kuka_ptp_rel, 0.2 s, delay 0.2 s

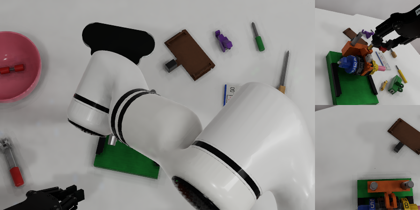R joints 133 108 -31 56 -22 43 76, 371 32 168, 26 -8 -96, -29 -96 0, 54. L joints -56 -67 49 -104 95 67 -22, 233 134 172, 36 -77 -53, -48 -64 60, 15. Camera 102 9 1035, 30 -3 -95, -9 -100 0

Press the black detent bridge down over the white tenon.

R: PTP_REL {A1 -0.81, A2 1.09, A3 -0.32, A4 -1.04, A5 -0.13, A6 -0.35, A7 0.09}
R: GRIP(12.2)
L: GRIP(14.3)
